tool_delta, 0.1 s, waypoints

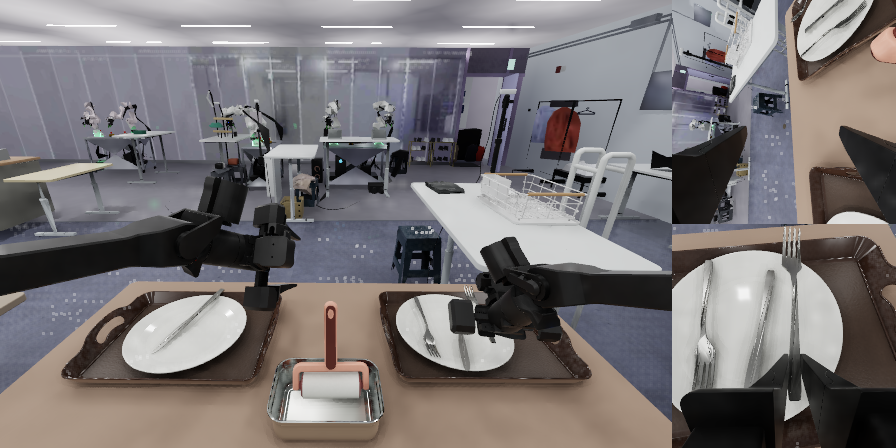R 318 426 503, 9 80 59, 99 -1 -14, 9. L -83 282 527, 61 48 63, -5 81 -58, 86. Camera 501, 0 36 93, 100 -1 0

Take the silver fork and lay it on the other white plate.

R497499505501500500491 L500500500500499499500
